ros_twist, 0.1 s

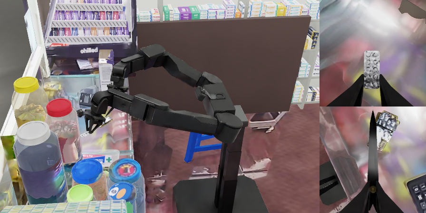R 652 -33 57, 19 39 -90, 90 -44 0, 9. L 786 137 15, 40 25 -88, 53 -85 0, 24. Base. Camera 603 1619 1151, -9 -82 -56, -99 11 0

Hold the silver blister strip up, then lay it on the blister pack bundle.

right_twist: {linear: {x: 0.000, y: 0.000, z: 0.000}, angular: {x: 0.00, y: 0.00, z: 0.00}}
right_gripper: {position: 0.004}
left_twist: {linear: {x: -0.005, y: -0.046, z: 0.128}, angular: {x: 0.09, y: -0.11, z: -0.39}}
left_gripper: {position: 0.018}
cmd_vel: {linear: {x: 0.000, y: 0.000}, angular: {z: 0.00}}
